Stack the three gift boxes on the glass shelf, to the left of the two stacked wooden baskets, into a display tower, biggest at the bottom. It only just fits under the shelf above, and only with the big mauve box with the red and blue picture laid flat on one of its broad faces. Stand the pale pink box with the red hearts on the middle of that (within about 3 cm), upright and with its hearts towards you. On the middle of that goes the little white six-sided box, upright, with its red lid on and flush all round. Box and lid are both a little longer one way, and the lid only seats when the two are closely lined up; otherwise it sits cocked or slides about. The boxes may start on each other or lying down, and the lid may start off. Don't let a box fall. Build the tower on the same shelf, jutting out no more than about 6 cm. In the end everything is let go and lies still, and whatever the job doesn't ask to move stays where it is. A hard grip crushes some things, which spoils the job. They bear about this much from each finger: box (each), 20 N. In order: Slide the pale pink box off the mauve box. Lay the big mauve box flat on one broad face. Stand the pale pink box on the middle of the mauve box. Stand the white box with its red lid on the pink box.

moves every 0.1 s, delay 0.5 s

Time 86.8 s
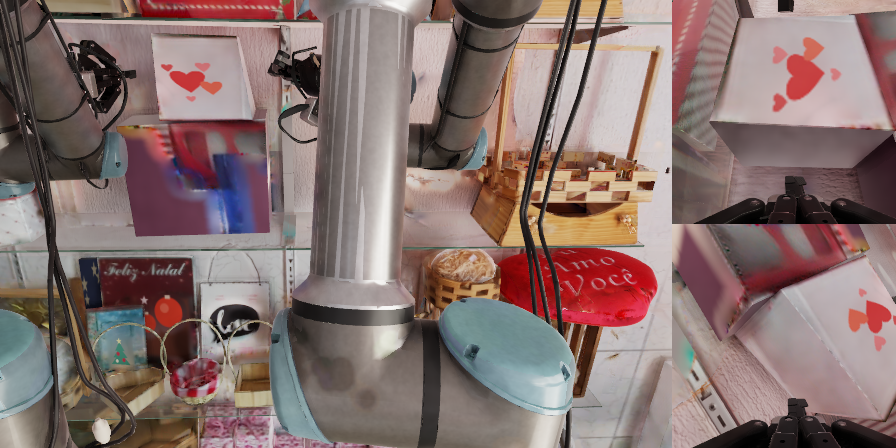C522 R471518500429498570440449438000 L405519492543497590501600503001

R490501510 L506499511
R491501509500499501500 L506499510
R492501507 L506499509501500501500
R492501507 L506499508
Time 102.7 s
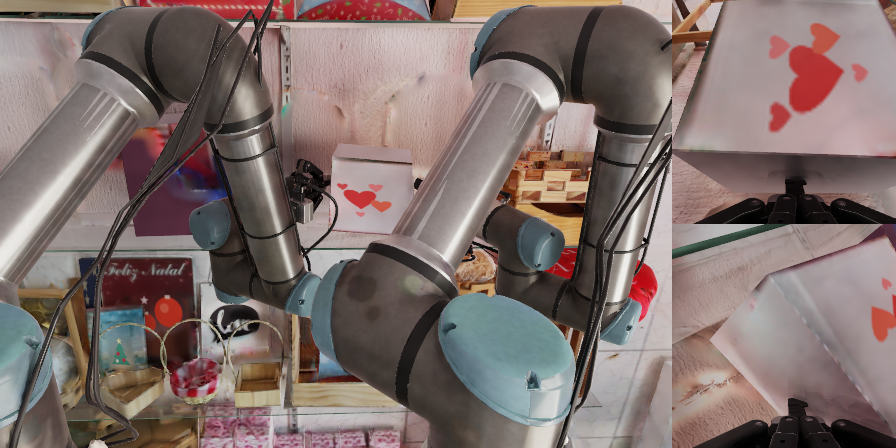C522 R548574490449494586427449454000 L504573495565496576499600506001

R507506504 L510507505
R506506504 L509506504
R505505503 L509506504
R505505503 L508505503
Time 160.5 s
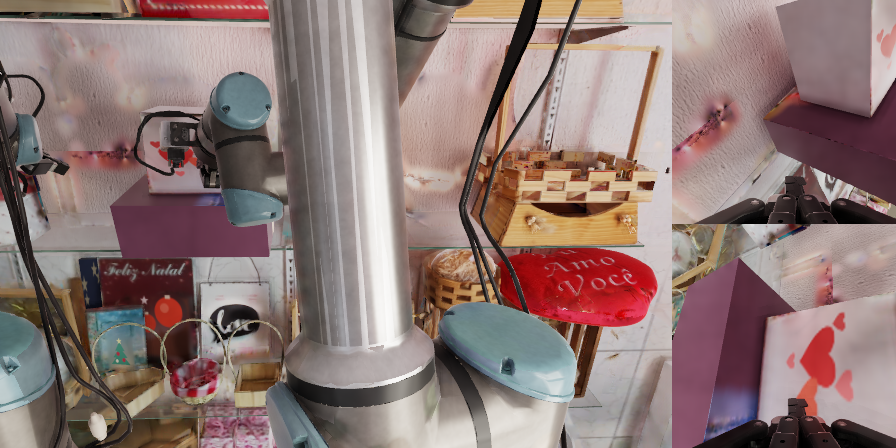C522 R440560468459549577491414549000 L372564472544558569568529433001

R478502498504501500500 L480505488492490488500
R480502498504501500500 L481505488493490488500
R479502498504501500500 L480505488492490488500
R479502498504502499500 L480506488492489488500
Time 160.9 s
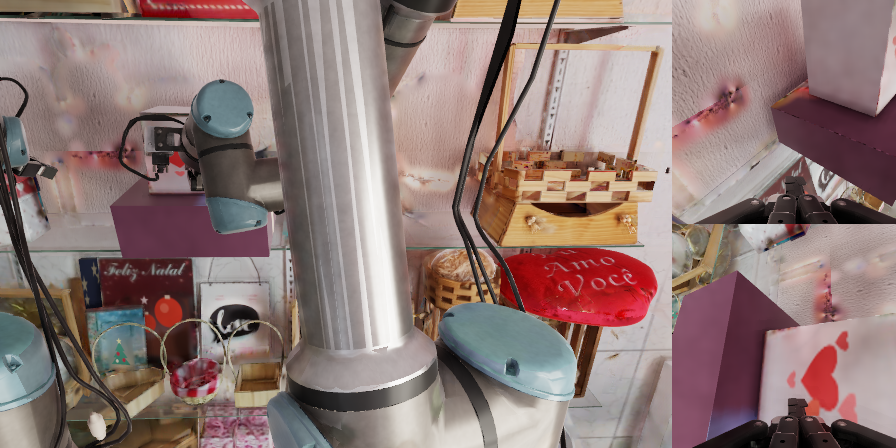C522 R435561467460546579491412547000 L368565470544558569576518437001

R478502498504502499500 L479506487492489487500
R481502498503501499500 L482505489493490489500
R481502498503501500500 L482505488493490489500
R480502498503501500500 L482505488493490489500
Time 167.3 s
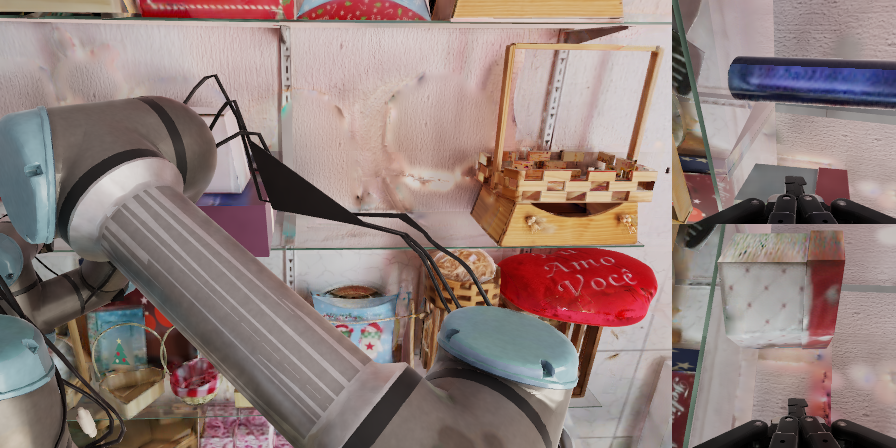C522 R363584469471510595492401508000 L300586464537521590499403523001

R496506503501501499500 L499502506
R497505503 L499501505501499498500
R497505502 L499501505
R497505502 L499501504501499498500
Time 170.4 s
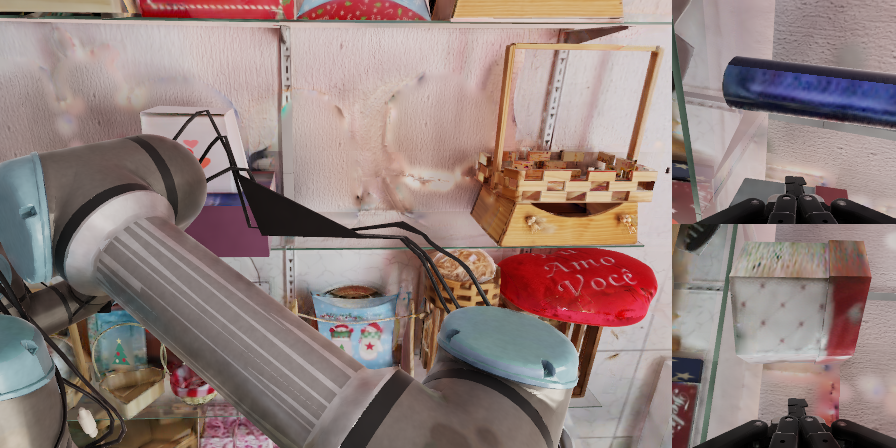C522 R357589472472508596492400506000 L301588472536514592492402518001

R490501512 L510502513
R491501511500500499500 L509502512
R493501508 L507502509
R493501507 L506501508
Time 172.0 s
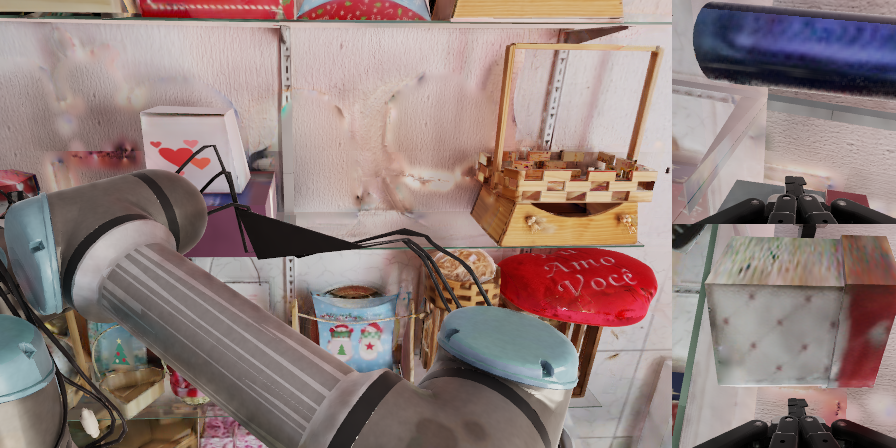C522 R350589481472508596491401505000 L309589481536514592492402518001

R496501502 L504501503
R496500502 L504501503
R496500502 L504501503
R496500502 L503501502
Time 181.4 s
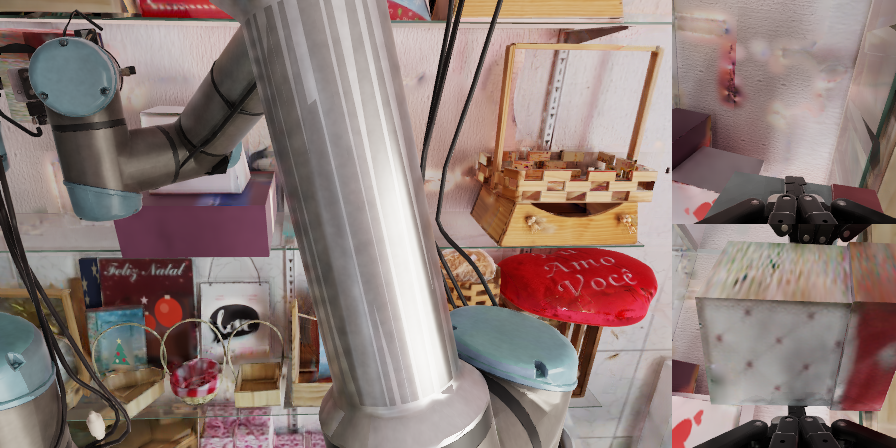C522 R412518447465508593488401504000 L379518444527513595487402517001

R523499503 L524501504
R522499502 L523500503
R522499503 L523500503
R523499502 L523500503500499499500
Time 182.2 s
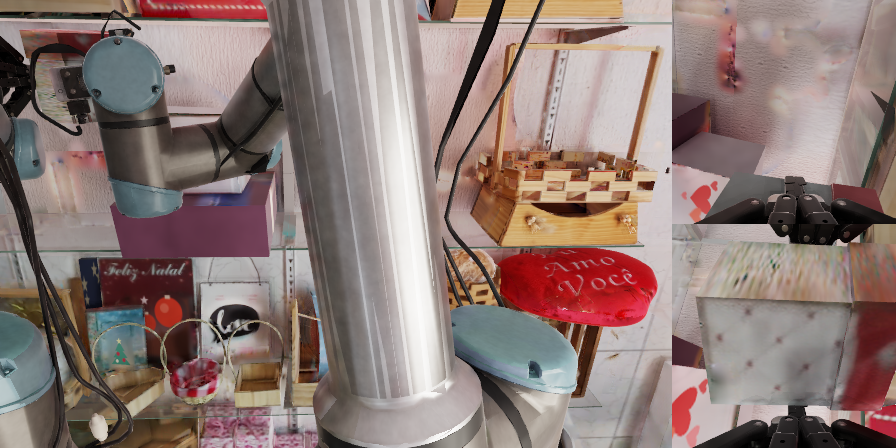C522 R423518449464509593487401504000 L390518446527513595487402517001

R522500502 L523500503
R521499502 L522500503
R517499501 L517500503
R515499501 L516501503
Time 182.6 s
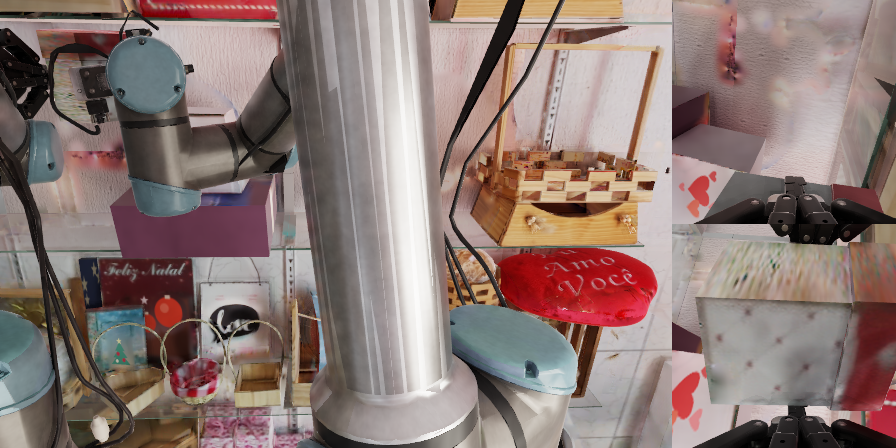C522 R429518450464509593487401504000 L396518447526512596486402516001

R514499501 L515501503
R514499501 L515501503
R513499501 L514501502
R513500500 L513500502
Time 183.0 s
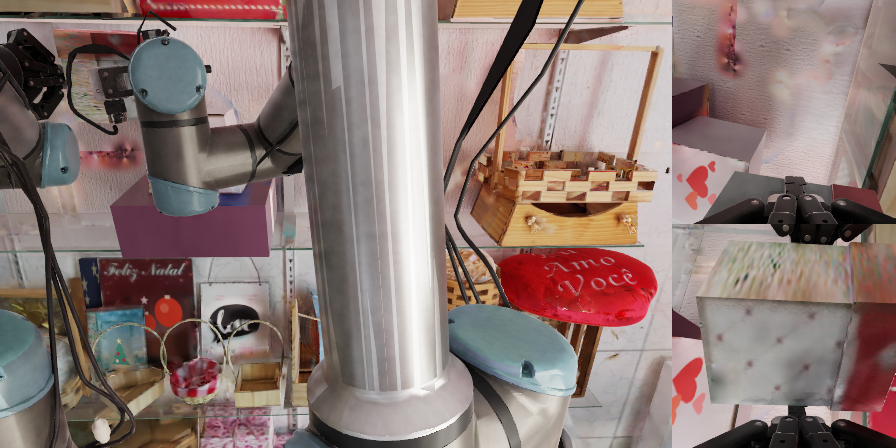C522 R434518451464509593487401504000 L401518448526512596486402516001

R512500500 L512500502
R511500500 L511500502
R509499500 L510501502
R508499500 L509501502
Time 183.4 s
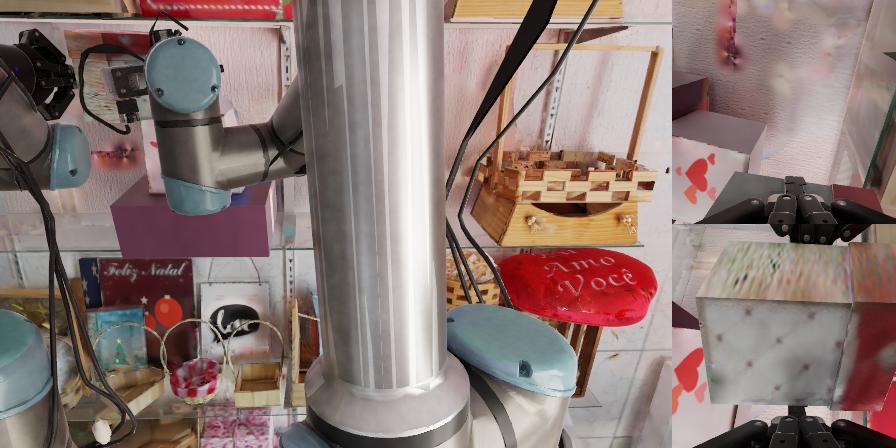C522 R437518452464509593487401504000 L404518448526512596486402516001

R507499500 L508501502
R507499500 L508501502
R506499499 L507501501
R506499499 L507501501
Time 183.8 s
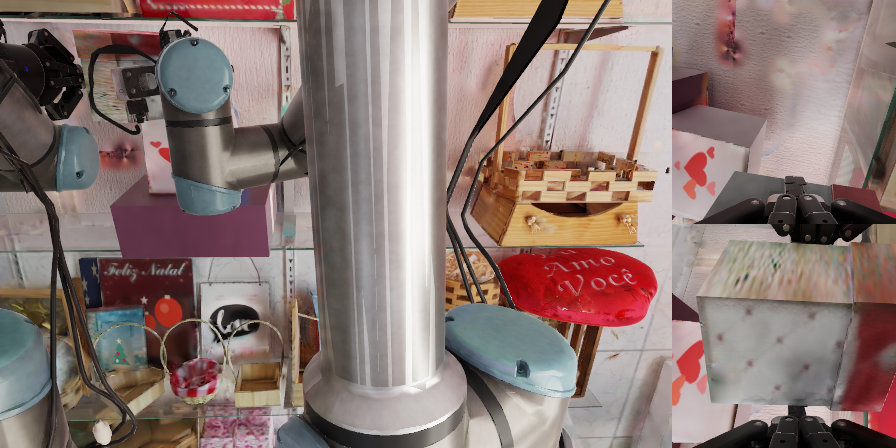C522 R440518452464509593487401504000 L407518449526512596486402516001

R505499499 L506501501
R505500499 L506501501
R504500499 L505501501
R504500499 L505501501
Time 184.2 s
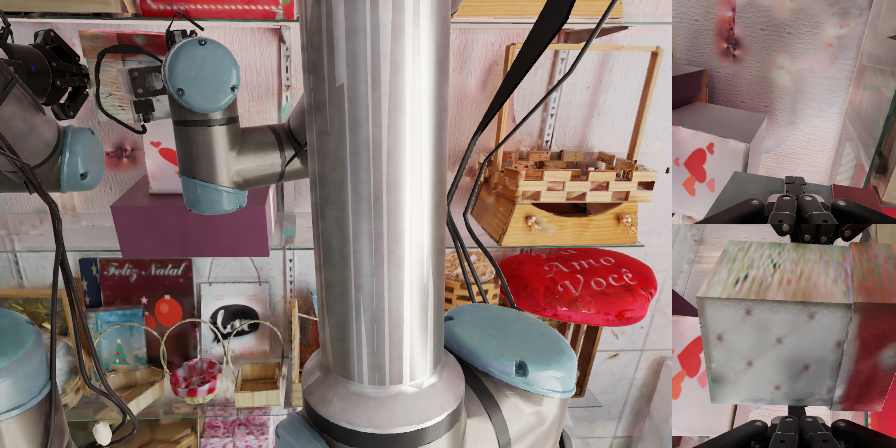C522 R442518453464509593487401504000 L409518449526512596486402516001

R504499499 L505501501
R504499499 L505501501
R504499499 L505501501
R504499499 L505501501
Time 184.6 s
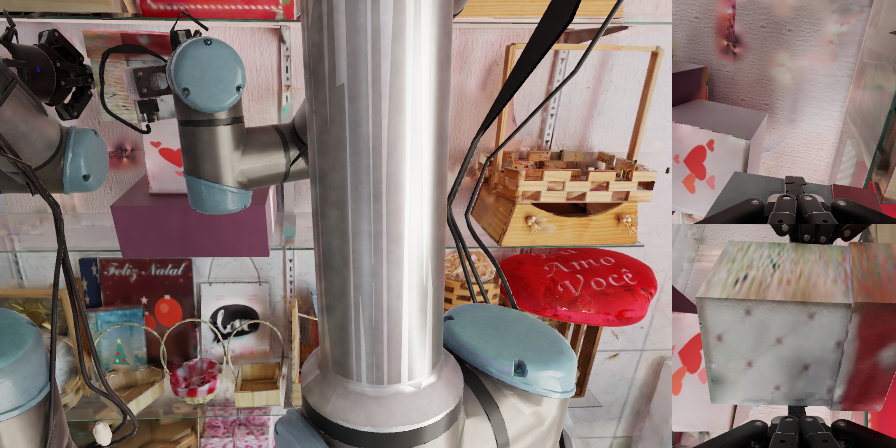C522 R443518453464509593487401504000 L410518449526512596486402516001

R504500499 L505501501
R504500499 L505500501
R504500499 L505500501
R503499499 L504500501
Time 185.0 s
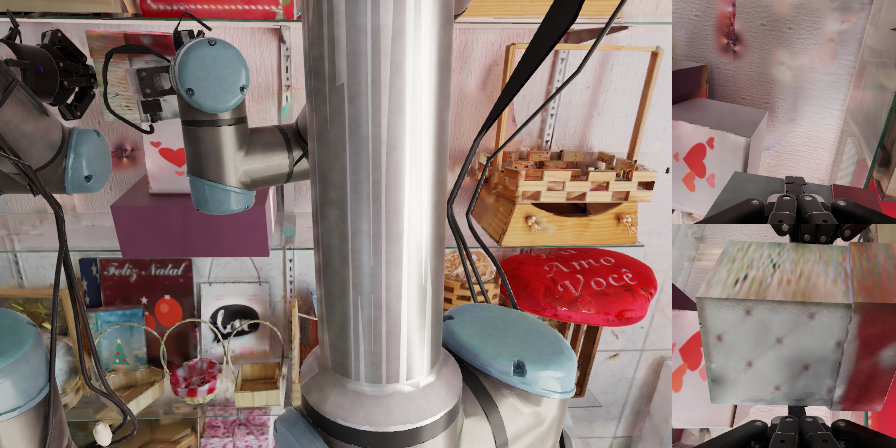C522 R444518453464509593487401504000 L411518450526512596486402516001

R502499499 L503501501
L502501501
hold
hold
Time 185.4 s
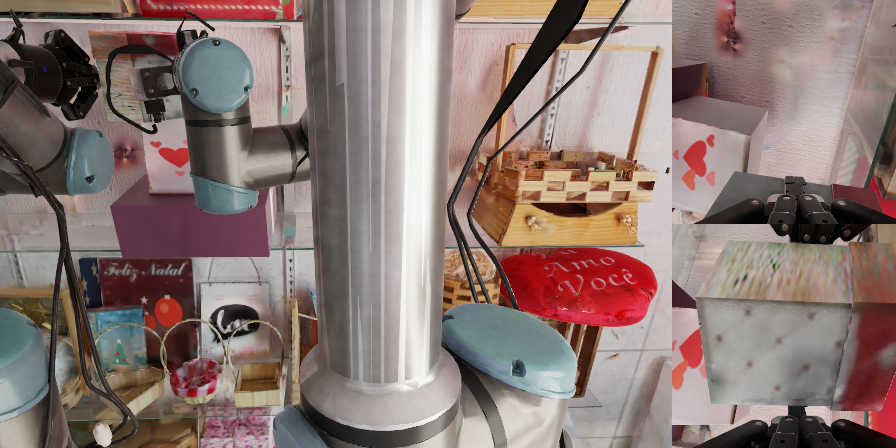C522 R445518453464509593487401504000 L412518450526512596486402516001

hold
hold
hold
R500500504 L501501507
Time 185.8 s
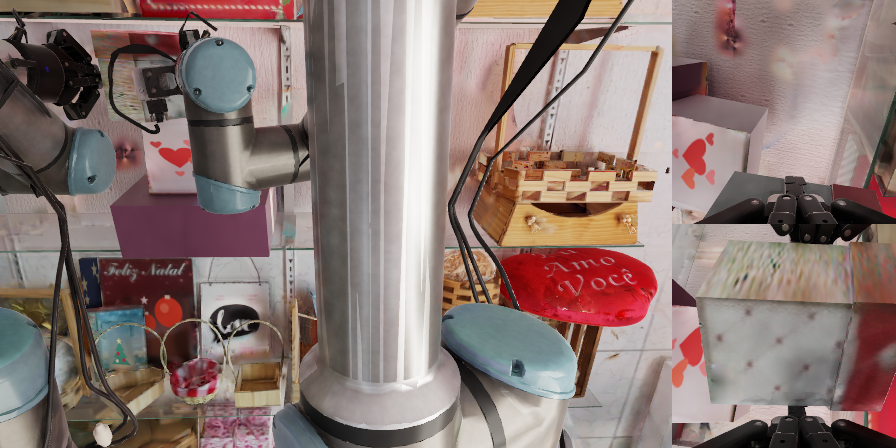C522 R445517453464509593487401504000 L412518450526512596486402516001

R500500510 L501500512
R500500516500499501500 L501500518499500501500
R500500520 L501498521
R501500522 L502499523
R501499523 L503499524
R502499523 L503500525
R502499521 L503500524
R502499522 L503500524
R502500522 L503500524
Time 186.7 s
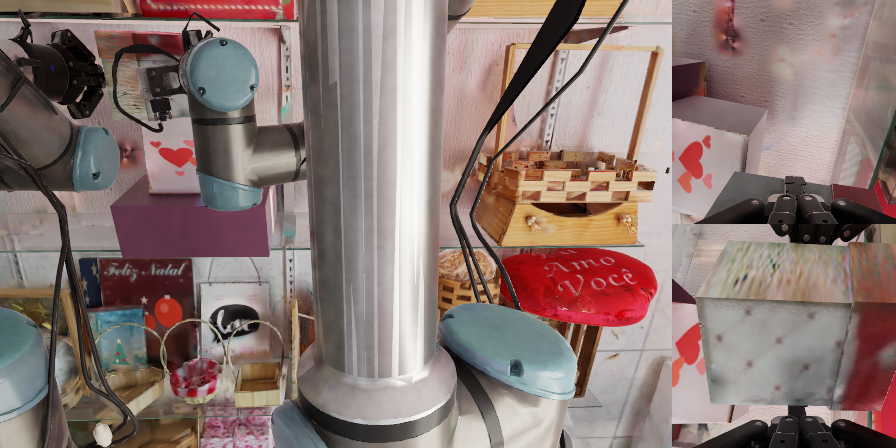C522 R445518457464509593488401504000 L412518454526513596487402517001

R502500523 L504500525
R502500521 L504500523
R503500522 L504499524
R503500522 L504499524
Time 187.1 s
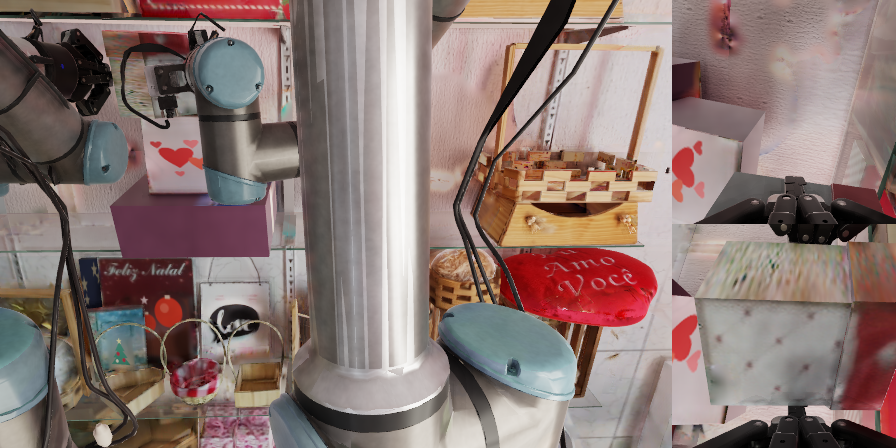C522 R446517463463508593488401504000 L413518459526513596487402517001

R503500523 L504499525
R502500521 L503500523
R502500522 L503500524
R502499522 L504500524
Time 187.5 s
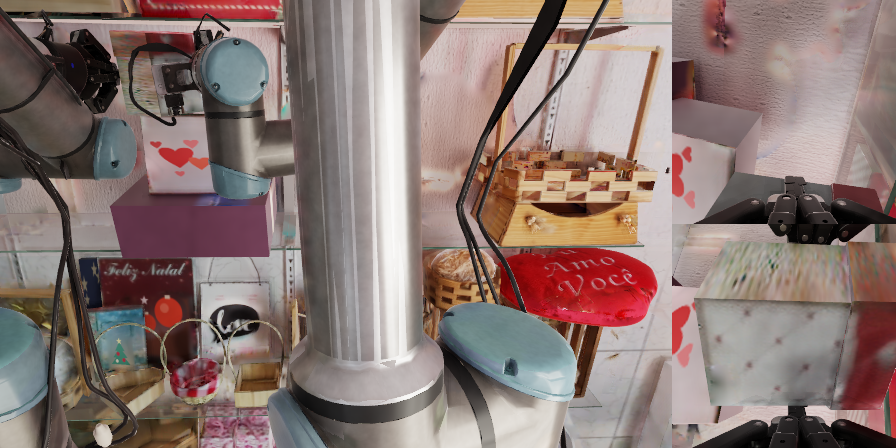C522 R446518468463508593488401504000 L413518465526513596487402517001

R502499523 L504500525
R502499521 L504500523
R502500521 L504500524
R502500521 L504500524
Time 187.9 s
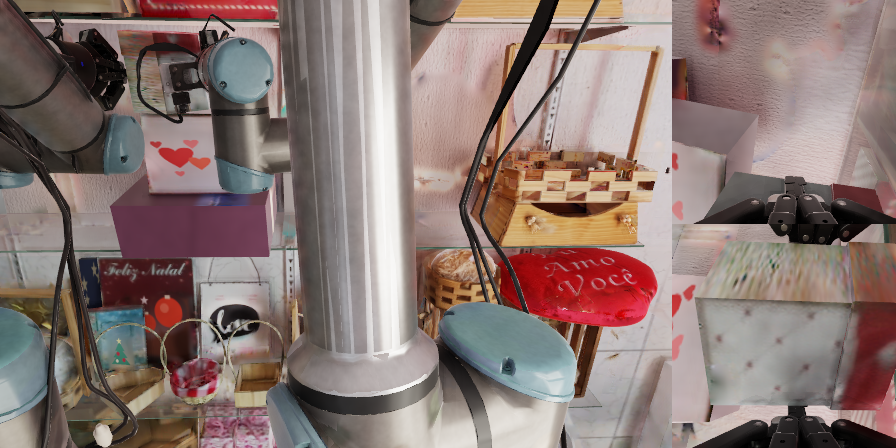C522 R447518474463508593488401504000 L414518470526513596487402517001

R502500521 L504500524
R502500521 L504500523
R501500516 L503500518
R501500515499499500500 L503500517
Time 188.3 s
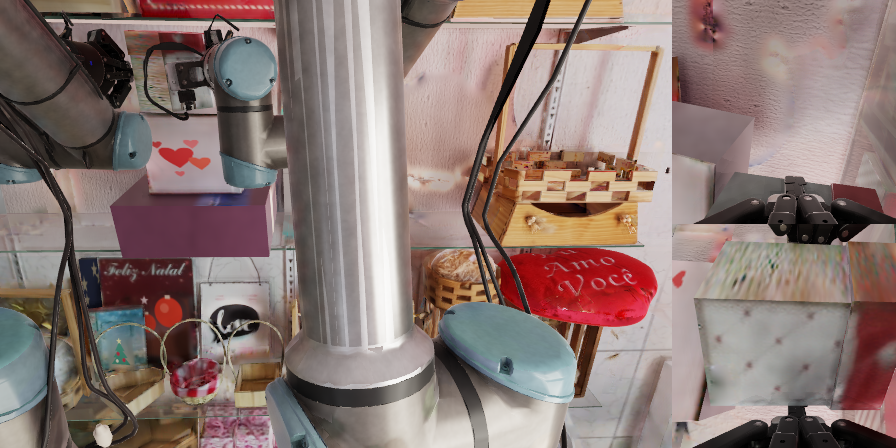C522 R448517479464508593488401504000 L415518476526513596487402517001

R501501513 L503500515499501501500
R501501513498499501500 L503501515
R501501513 L503501515
R501501512 L503501514498500501500
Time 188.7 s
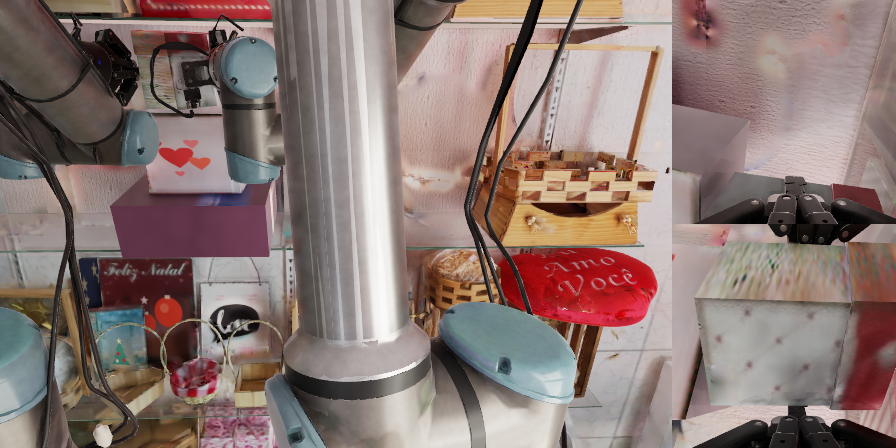C522 R448517484464508593488401504000 L415518481526513596487402517001

R501501511498500501500 L503501513
R501501510 L503501512
R500501508 L502500510498500501500
R500502506 L502502509
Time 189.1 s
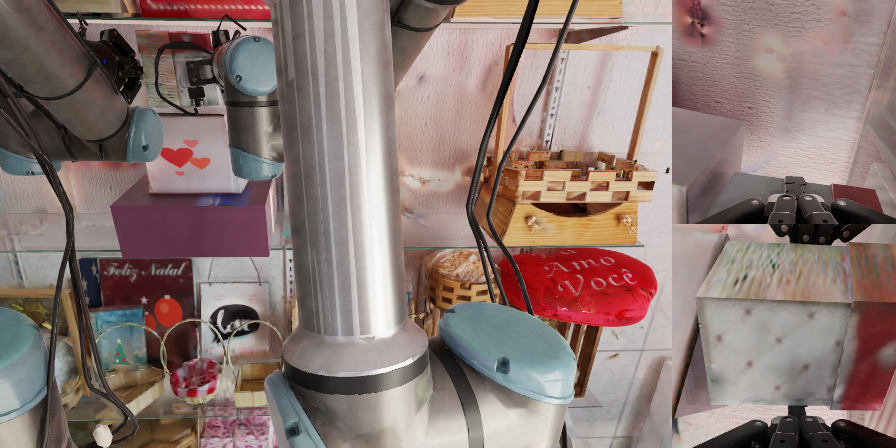C522 R449518488463509592489401505000 L416518484526514596487402518001

R500503505499500501500 L502503508
R500504504 L502504507498501501500
R499505503498499501500 L501504506
R499505503 L501504505
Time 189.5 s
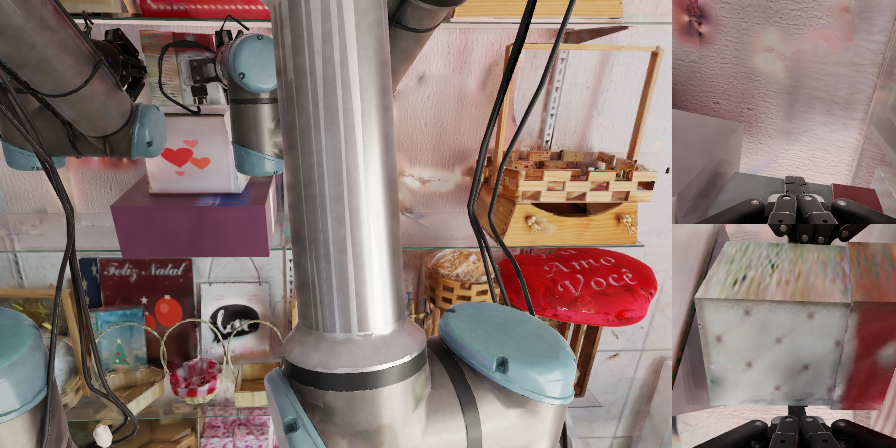C522 R449518490463510592489401507000 L416518487525515596488403519001

R499504503 L501504504
R499504502 L501504504499500501500
R499503502499500501500 L501504504
R499503502 L501503504
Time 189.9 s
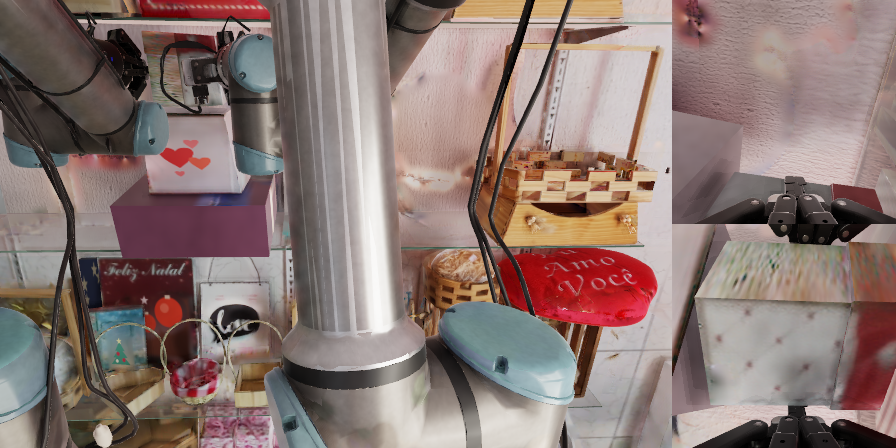C522 R449519492463511592490401508000 L416519488525517595488403520001

R499503502 L502503504
R500503502 L502503504499501501500
R500503501 L502503504
R499503501499500501500 L501503503
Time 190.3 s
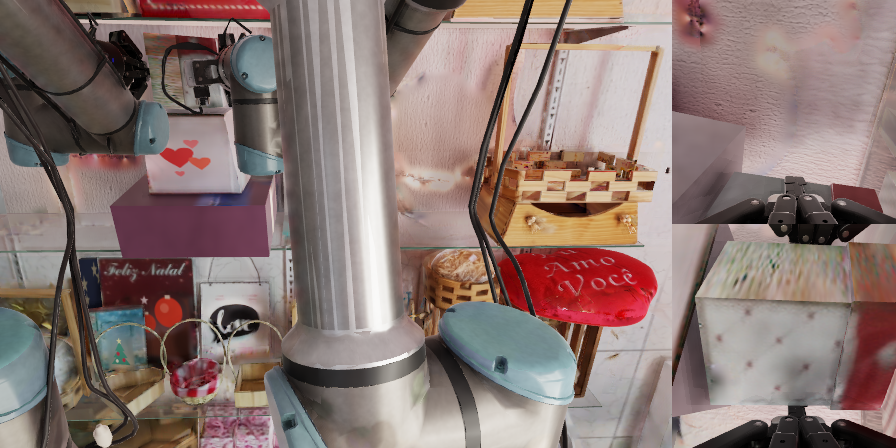C522 R449520493463512592490401509000 L416520489525518595489403521001

R499503500 L501504503
R499503500 L501504503
R499504500 L501504503499500501500
R499503500 L501503502
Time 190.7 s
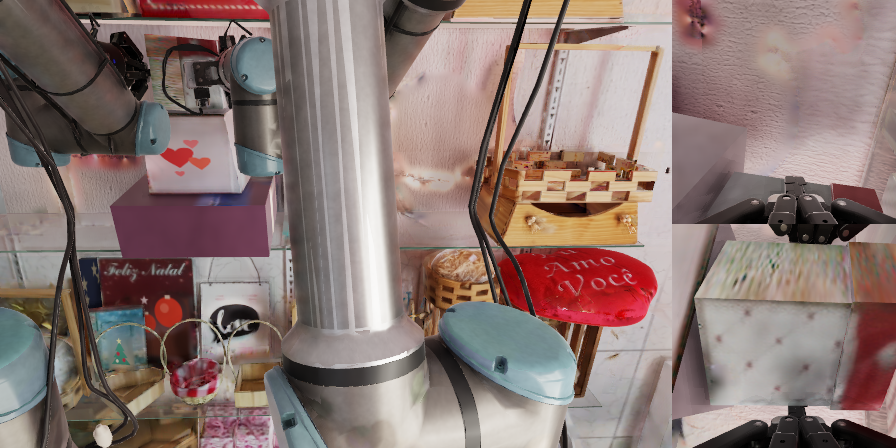C522 R449521493463512592491401510000 L416520490525518595489403521001

R499502500 L501502502
L501502502
L501501501
hold
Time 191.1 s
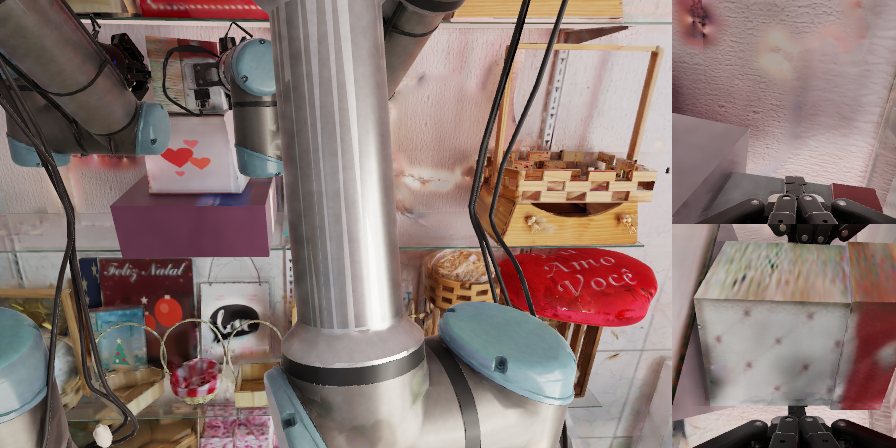C522 R449522494463513592491401510000 L416521490525519595490403522001

hold
hold
hold
hold
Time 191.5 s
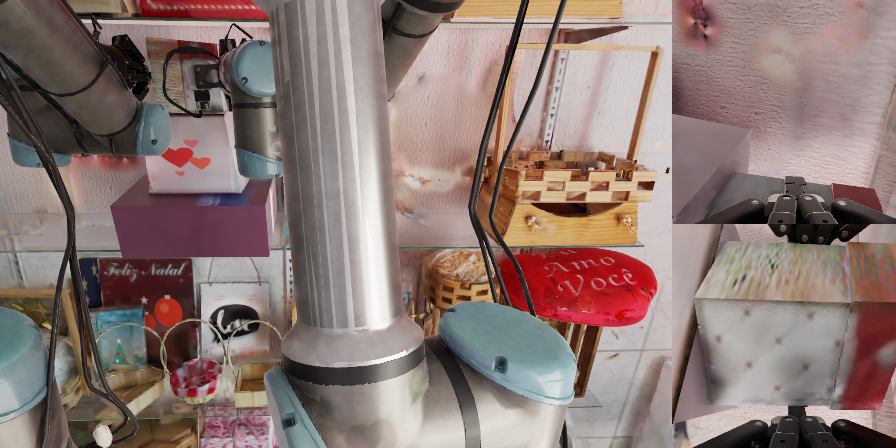C522 R449522494463513592491401510000 L416522490525519595490403522001

R501499499 L500500501
R503499499 L498500500
R507499495 L495500495
R511500490 L492500490
R514499485 L489500485
R516499482 L487501482
R517499481 L487501480
R515499483 L489501482
R512499482 L492501481
R508499482 L495501482
R506498481 L498501482
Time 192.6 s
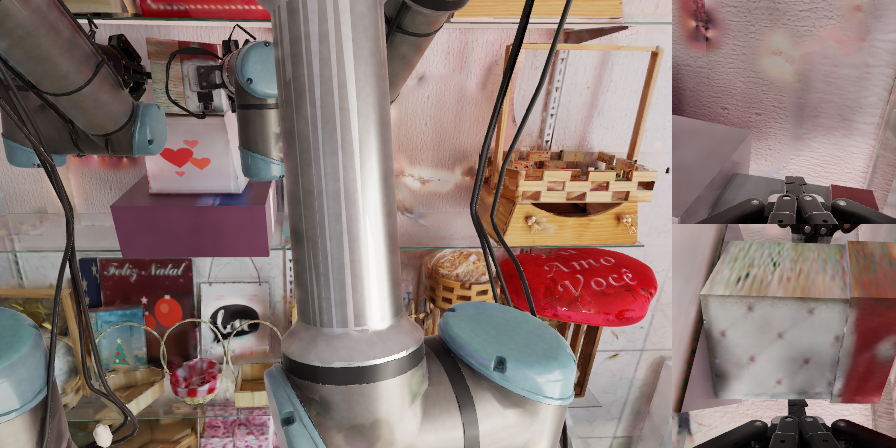C522 R451522492463513592492401511000 L415521488525519595490403522001

R504498481 L499501482
R504498482 L500501483
R503499483 L500501484
R502499484 L501501486
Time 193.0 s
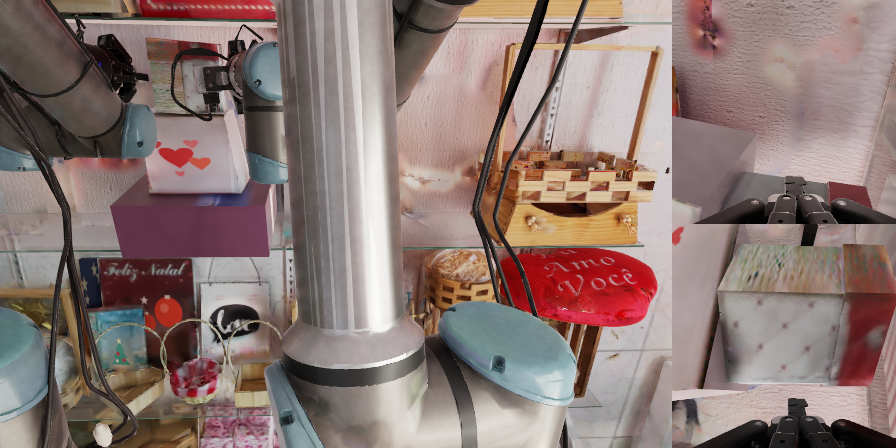C522 R454523488463513592492401511000 L412521483525519595490403522001

R502499485 L501501488
R502499487 L501501489
R502499488 L500501490
R502499489500500500540 L500501491500500500540
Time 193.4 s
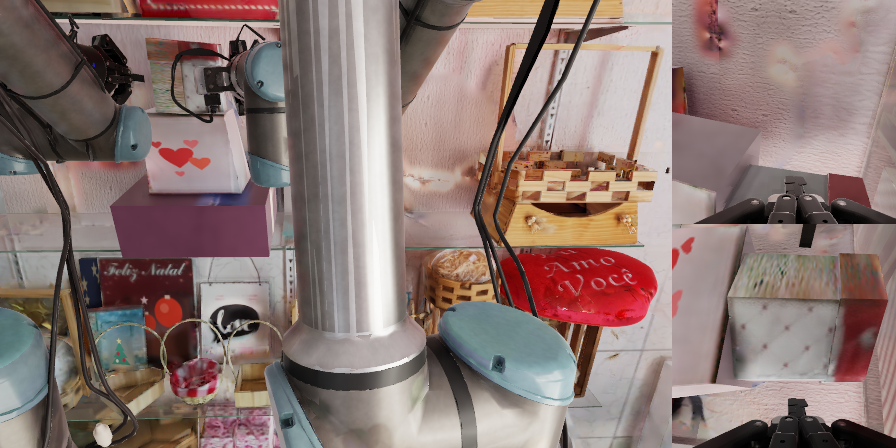C522 R456522484463513592491401511000 L412521479525519595490403522001

R501499490500500500540 L500501492500500500540
R501499491500500500540 L500501493500500500540
R501499491500500500540 L500501493500500500540
R501499492500500500540 L500500494500500500540
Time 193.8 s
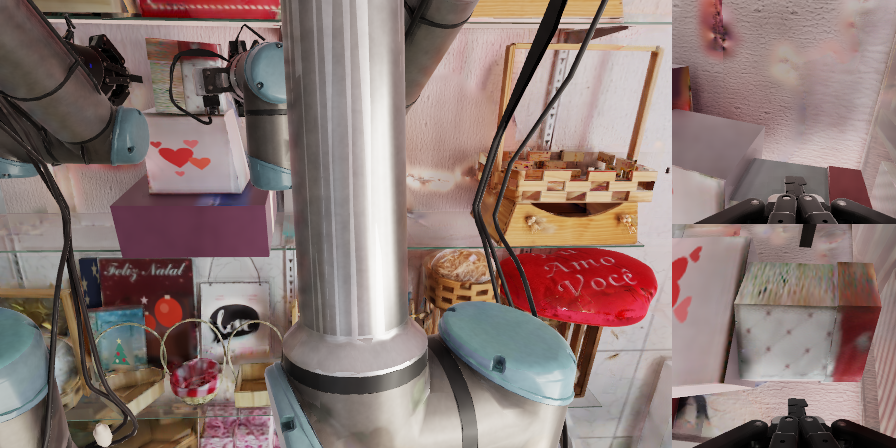C522 R456522480463513592491401511000 L413521476525519595490403522001

R501499493500500500540 L500500495500500500540
R501499493500500500540 L500500495499500500540
R501499494500500500540 L500501496499500500540
R501499494500500500537 L500501496499500500535
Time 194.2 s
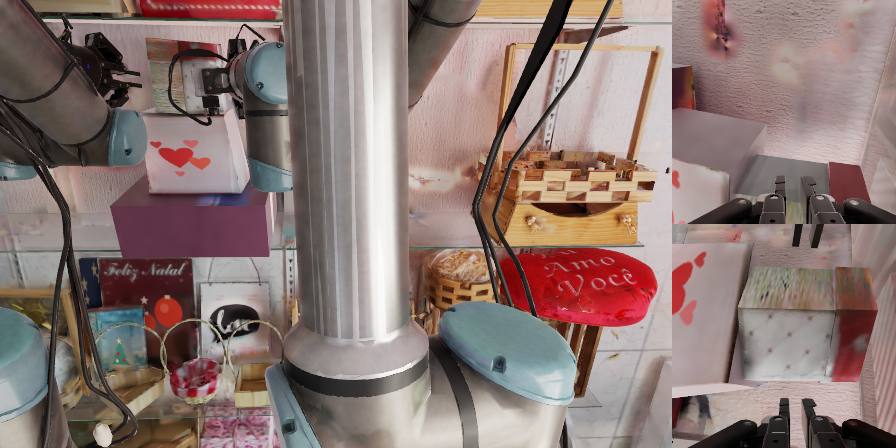C522 R456522478463513592491401511035 L413521474525519595490403522036

R501499494500500500522 L500502496500500500519
R501499494500500500510 L500501496500500500509
R501499494500500500507 L500501496500500500507
R501500494 L500501496
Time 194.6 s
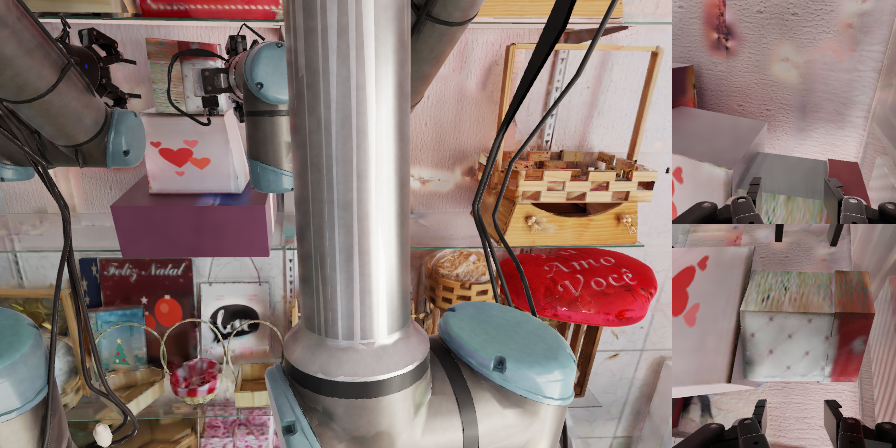C522 R456522477463513592491401511065 L413521472526519595490403522068

R501500495 L500501496
R501500495 L500501497
R501499495 L500501497
R501499495 L499501498
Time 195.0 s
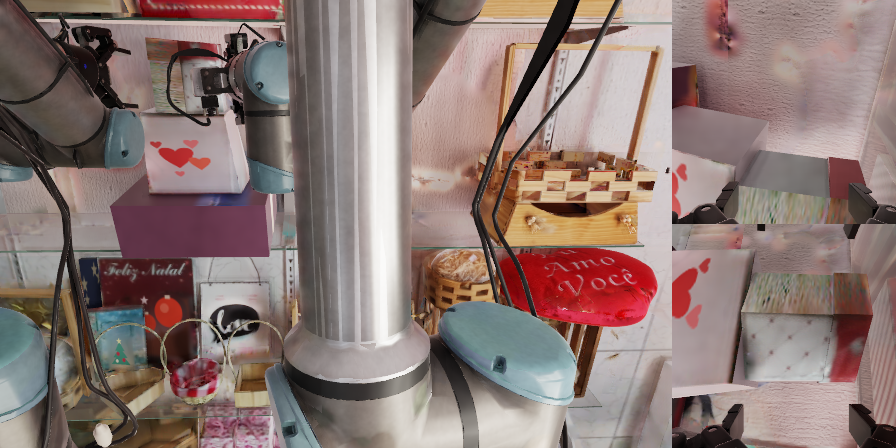C522 R456522476463513592491401511088 L413521471526519595490403522088

R501499496
R501499497
R501499498
R501499498
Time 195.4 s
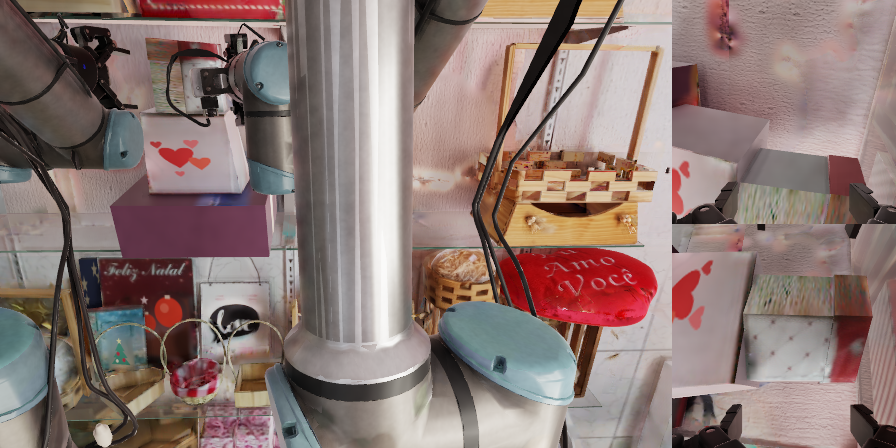C522 R456522475463514592491401511088 L414521470526519595490403522088

R501499498
hold
hold
hold
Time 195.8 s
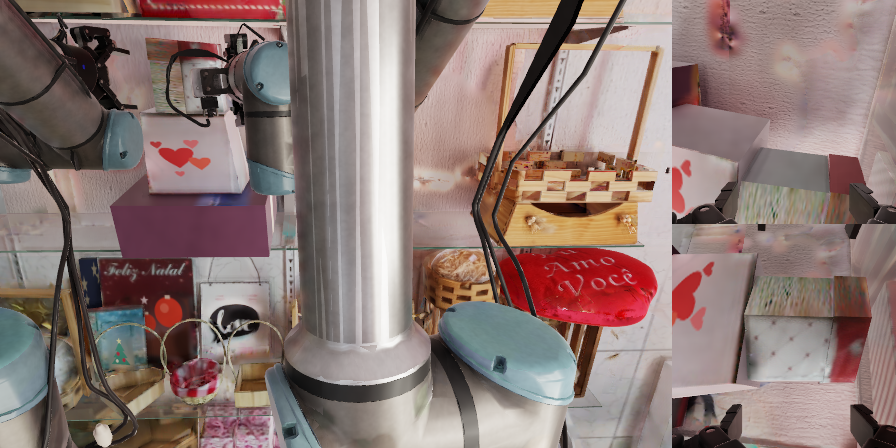C522 R457522474463513592491401511088 L413521470526519595490403522088

hold
hold
hold
hold
hold
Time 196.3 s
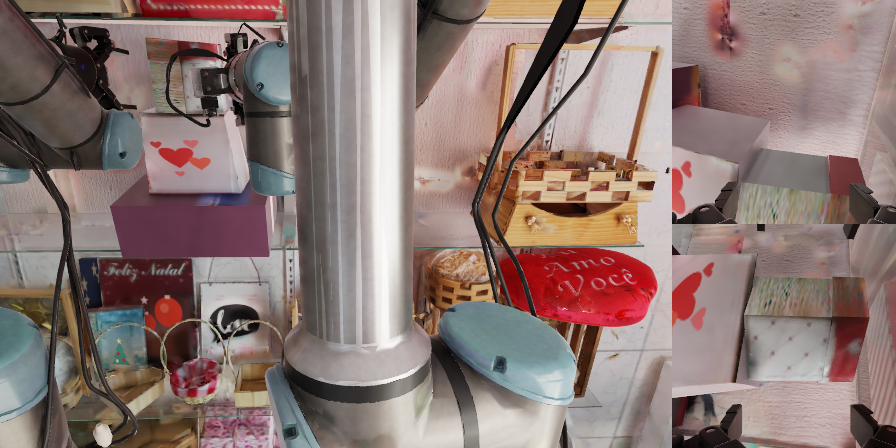C522 R457522474463513592491401511088 L413521470526519595490403522088

hold
hold
hold
hold
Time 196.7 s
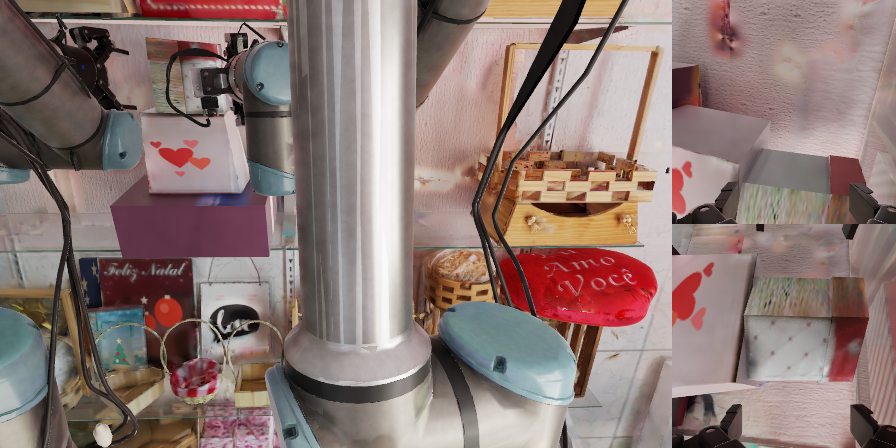C522 R457522474463513592491401511088 L413522470526520595490403523088

hold
hold
hold
hold
